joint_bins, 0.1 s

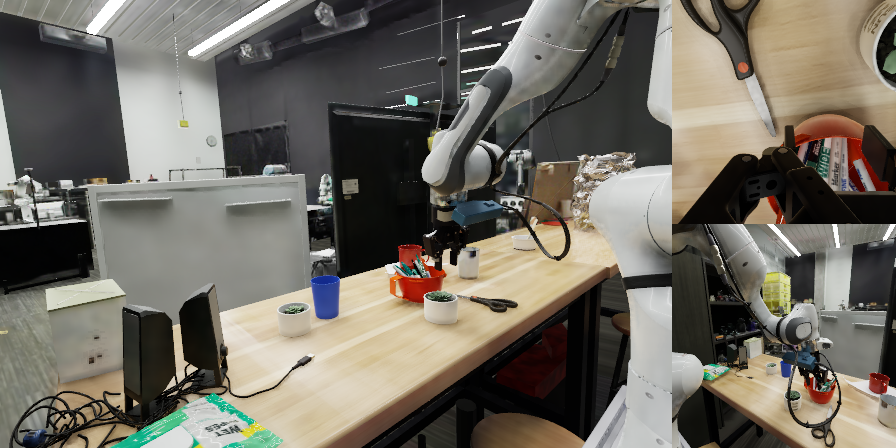R joints 46 -6 -74 -141 -15 149 -4, 458 -234 115, 10 -11 -99, 23 97 -8, 53. Camera -23 545 351, 76 -64 -13, -65 -76 -5

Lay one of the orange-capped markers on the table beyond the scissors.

131 129 130 131 128 128 124 114
